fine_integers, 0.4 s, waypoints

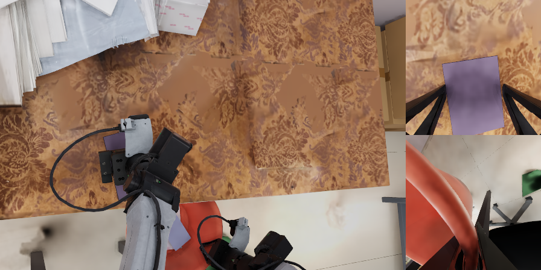R 99 -225 -89, 17 24 -95, -50 -82 -30, 17. L 345 -9 19, 36 -5 -93, 12 -99 10, 97. Camera 299 195 856, 9 -41 -91, -5 -91 41
9881,-22486,-8947,-27460,7759,-1474,1664,34542,-897,1921,30111,2121,5488,9744

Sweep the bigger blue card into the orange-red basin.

9861,-22504,-8954,-27466,7756,-1473,0,34513,-6688,1025,28892,-3871,4878,9778
